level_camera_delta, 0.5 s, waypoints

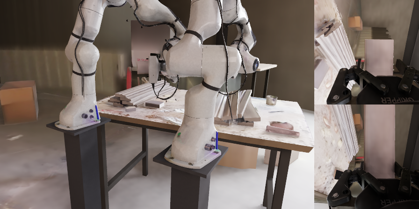R 290 170 1494, -61 11 79, -4 -99 11, 74. L -52 172 1366, -60 11 79, -3 -99 11, 88. Camera 425, 0 27 96, 100 -1 0

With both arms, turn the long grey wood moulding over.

R500500500500500500461 L496500507502500500499
